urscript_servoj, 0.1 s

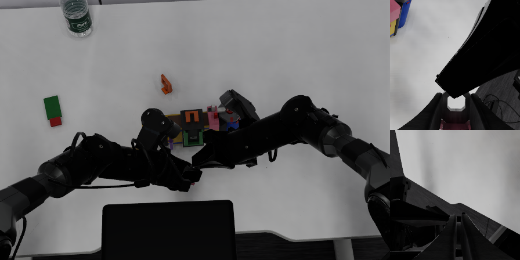R joints 27 95 -52 66 52 -18, 239 -13 151, -2 79 -61, -2 -61 -79, 4. L joints -37 87 -43 -70 32 59, 219 5 145, 14 -72 -68, -68 -57 46, 23. Camera -193 17 1144, 45 -2 -89, -5 -100 0
servoj([0.4721, 1.6605, -0.9119, 1.1442, 0.9069, -0.3116]) # right
rq_move(245) # right
servoj([-0.6390, 1.5167, -0.7526, -1.2222, 0.5640, 1.0274]) # left
rq_move(195) # left

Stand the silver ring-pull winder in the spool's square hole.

servoj([0.4721, 1.6615, -0.9119, 1.1454, 0.9073, -0.3150]) # right
rq_move(255) # right
rq_move(219) # left
